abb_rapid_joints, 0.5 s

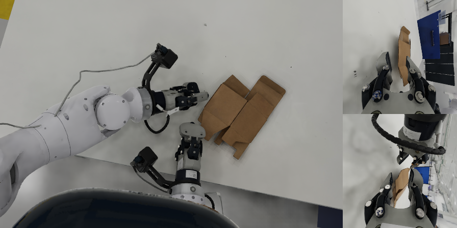R joints -86 -82 44 -85 -158 15 38, 393 -36 65, 95 7 -29, 30 -24 93, 40. L joints 28 -74 2 -50 -26 -23 -12, 486 -54 58, 35 -85 -39, -30 -50 81, 34. Camera 213 -16 1065, 21 3 -98, 13 -99 0
T_ROB_R: MoveAbsJ [-85.6,-81.6,44.3,-85.1,-157.9,14.9,37.6], vmax, fine, tool0;
T_ROB_R: g_MoveTo 40.3;
T_ROB_L: MoveAbsJ [27.6,-73.8,2.3,-50.1,-25.8,-22.8,-11.7], vmax, fine, tool0;
T_ROB_L: g_MoveTo 34.2;

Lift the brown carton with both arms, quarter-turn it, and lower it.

T_ROB_R: MoveAbsJ [-84.2,-81.2,43.4,-82.4,-156.4,17.0,37.4], vmax, fine, tool0;
T_ROB_R: g_MoveTo 39.7;
T_ROB_L: MoveAbsJ [28.2,-85.1,1.8,-34.2,-26.4,-26.8,-14.1], vmax, fine, tool0;
T_ROB_L: g_MoveTo 34.0;
